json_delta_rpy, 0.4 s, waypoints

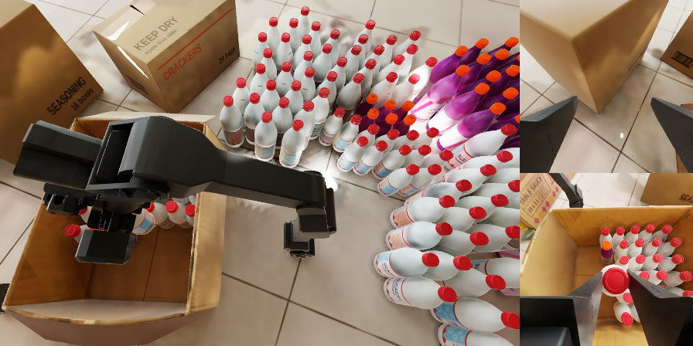R 84 -39 351, 12 60 -79, 98 -22 -1, 25. L 348 397 287, 76 0 -64, 0 -100 -1, 86. Camera -72 -260 757, 39 -8 -92, -18 -98 1

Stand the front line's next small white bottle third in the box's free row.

{"right": {"position": {"x": -12.5, "y": 68.7, "z": -130.8}, "rotation": {"roll": -3.9, "pitch": 0.7, "yaw": 3.5}, "grip": 0.14}, "left": {"position": {"x": 0.0, "y": 0.0, "z": 0.3}}}
